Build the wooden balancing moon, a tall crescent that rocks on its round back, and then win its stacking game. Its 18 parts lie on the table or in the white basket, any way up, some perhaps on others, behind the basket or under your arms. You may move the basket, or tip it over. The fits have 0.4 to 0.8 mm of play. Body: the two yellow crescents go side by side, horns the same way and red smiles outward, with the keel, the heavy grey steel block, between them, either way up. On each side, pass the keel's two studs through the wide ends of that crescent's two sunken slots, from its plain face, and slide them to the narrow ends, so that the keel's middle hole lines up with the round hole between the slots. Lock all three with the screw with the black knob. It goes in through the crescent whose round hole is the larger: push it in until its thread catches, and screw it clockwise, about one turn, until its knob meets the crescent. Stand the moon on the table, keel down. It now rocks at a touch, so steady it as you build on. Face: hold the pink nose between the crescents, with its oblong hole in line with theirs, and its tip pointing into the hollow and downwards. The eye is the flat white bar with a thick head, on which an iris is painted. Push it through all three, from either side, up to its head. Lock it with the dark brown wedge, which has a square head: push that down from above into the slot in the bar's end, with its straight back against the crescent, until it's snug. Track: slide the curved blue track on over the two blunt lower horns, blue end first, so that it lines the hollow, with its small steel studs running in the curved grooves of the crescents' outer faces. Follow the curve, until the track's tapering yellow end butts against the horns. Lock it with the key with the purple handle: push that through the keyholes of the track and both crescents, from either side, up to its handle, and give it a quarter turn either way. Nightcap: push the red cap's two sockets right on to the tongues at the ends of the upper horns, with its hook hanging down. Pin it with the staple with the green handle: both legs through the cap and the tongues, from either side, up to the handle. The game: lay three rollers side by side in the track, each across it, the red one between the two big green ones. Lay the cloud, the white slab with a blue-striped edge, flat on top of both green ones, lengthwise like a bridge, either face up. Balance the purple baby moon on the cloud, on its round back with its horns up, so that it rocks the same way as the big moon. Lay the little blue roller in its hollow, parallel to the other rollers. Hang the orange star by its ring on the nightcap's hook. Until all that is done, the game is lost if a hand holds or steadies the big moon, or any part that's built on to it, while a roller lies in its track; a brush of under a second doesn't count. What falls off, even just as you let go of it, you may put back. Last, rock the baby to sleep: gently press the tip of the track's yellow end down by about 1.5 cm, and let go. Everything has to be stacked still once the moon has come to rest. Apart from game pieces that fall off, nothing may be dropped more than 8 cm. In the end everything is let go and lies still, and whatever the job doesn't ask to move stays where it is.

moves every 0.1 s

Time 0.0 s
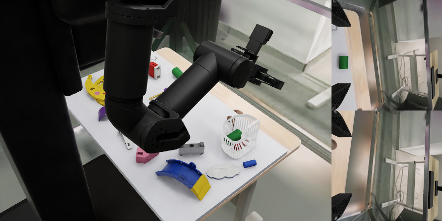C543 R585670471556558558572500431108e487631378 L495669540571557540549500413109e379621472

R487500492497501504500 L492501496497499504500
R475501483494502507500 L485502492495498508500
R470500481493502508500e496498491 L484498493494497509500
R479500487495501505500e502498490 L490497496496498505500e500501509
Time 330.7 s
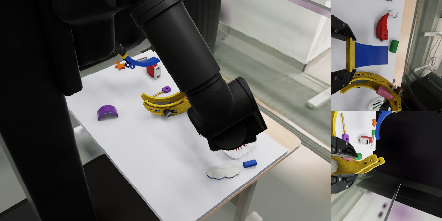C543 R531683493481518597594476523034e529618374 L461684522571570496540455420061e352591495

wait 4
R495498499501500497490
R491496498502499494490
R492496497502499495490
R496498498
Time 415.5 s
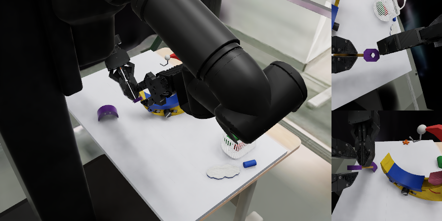C543 R484677452457571555544570444029e536591346 L477688462544571445413519455007e393596542

R496505503
R497506503
R497506504
R496505504
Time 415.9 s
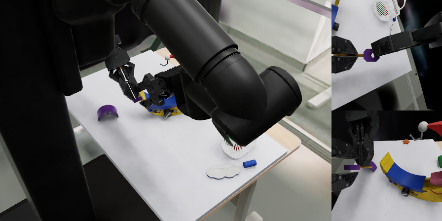C543 R483679454457571555544570444029e536593347 L477688462544571445413519455007e393596542

R496505503
R497503501
hold
hold
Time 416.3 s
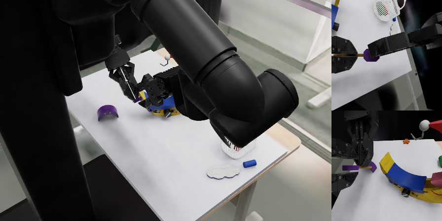C543 R482680455457571555544570444029e535595348 L477688462544571445413519455007e393596542

hold
R500501500500500500471
R500500500500500500471
R500500500500500500481
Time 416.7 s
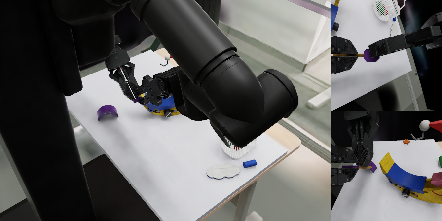C543 R482680455457571556544570444011e535595348 L477688462544571445413519455007e393596542

R500500499500500500490
R500500499500500500490
R500500500500500500490
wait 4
L500500500500500500519
L500500500500500500519
L500500500500500500515
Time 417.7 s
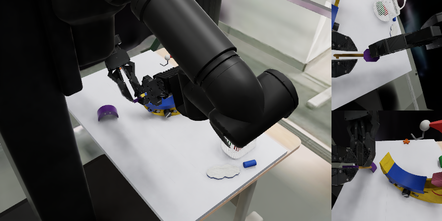C543 R482680455457571555544570444011e535595348 L477688462544571445413519455021e393595542

L500500500500500500506
hold
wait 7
L495492506
L490484512
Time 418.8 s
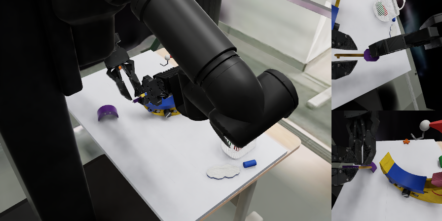C543 R482680455457571555544570444011e535595348 L475686463544571444413518455024e391593543

L482472524
L477463530
L485477521
L496493507
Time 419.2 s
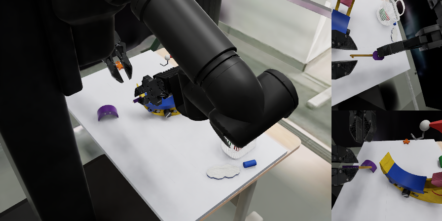C543 R482680455457571555544570444011e535595348 L469676471544571445413519455024e382580544

hold
hold
hold
R514502493499500496490 L499502501498494499511
R527503485499500491490 L499505503497489498511
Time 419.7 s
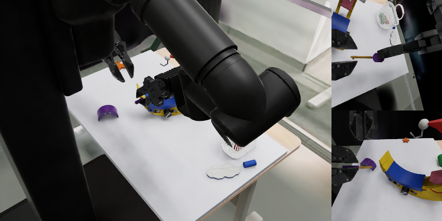C543 R483680454458572555545569444011e535594347 L470675471547569445415520451027e382580544

R531502485499500490490 L494509502497489500508
R529501484499500490490 L494509501497489500514
R531502484499500489490 L495509502497488499512
R528503484498500491490 L494509501497489499509
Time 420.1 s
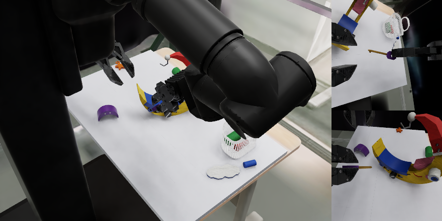C543 R498681446471579554557559443011e538584344 L470678473559565453427520435044e380580543

R529502484498500491490 L494509501497489499514
R532502483499500489490 L496508500496489499512
R529502484499500490490 L496508499496490499509
R527502483498500491490 L496508500497489499514
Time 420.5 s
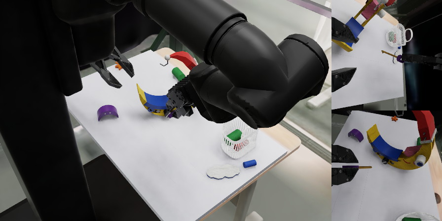C543 R510682440483583553564550442011e539576341 L470680474569561461439519423057e379582542

R530502483498499490490 L495509500497488499512
R529503484498499490490 L495508499496489499509
R529503484499500490490 L495508499496490499514
R531503482499500490490 L496509500497489499512
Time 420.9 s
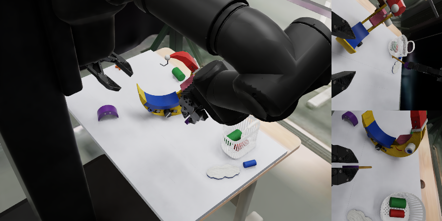C543 R521683435494585552571540442011e540570340 L469682475575558469452517414070e379586540

R527504481498500491490 L495509500497489499509
R527504482498500491490 L495508499496489499514
R526504483498500491490 L495508499497490499512
R524503484498501492490 L496507499497491499509
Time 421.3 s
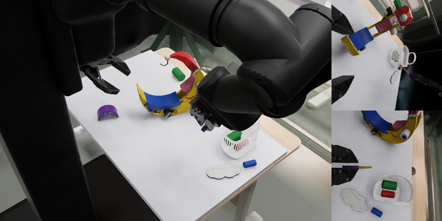C543 R534684428507586550576528441011e540565339 L469685477582554481468514406087e380591537

R517503488498501495490 L496506499497494500500
R507502493 L496508500497490499512
R502501497 L497509502496485498511
L495511498495484498516
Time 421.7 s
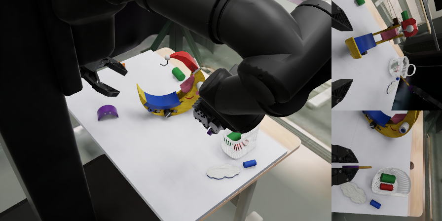C543 R537684426510587549576525440011e540563339 L468687478586551493486510401099e380597534

L495512500495483498511e496522478
L495511500495485498507e495520478
L495510501496486499500
L496508500497489499500
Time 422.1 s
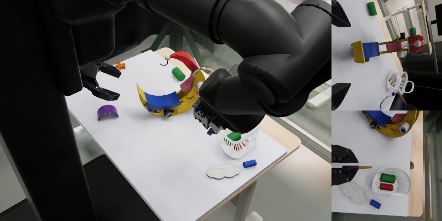C543 R537684426510587549576525440011e540563339 L468691479587548509508504400108e379605526

L497507499497490498500
L497508501497488498500
L497508500497489499500
L497505498498495500500
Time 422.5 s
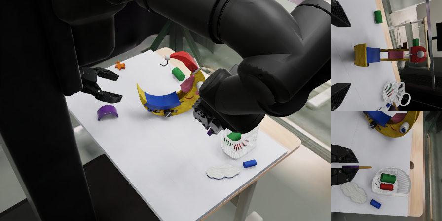C543 R537684426510587549576525440011e540563339 L467693480586546520522500403108e380610520

L498503499
hold
hold
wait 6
L501501500500500500485
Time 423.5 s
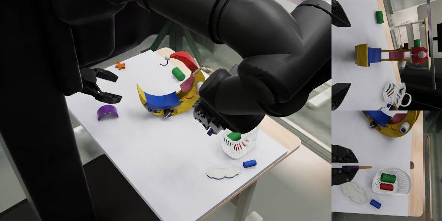C543 R537684426510587549576525440011e540563339 L467694480586546520523500403107e380610520

L503503500500500500485
L504504501500499500477
L505504502500499500484
L509505503500500500491
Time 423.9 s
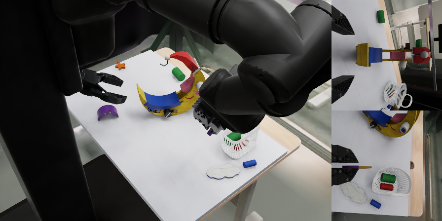C543 R537684426510587549576525440011e540563339 L468695480586547520523499403084e381612519

L513506504
L517507505
L518508505
L517507506
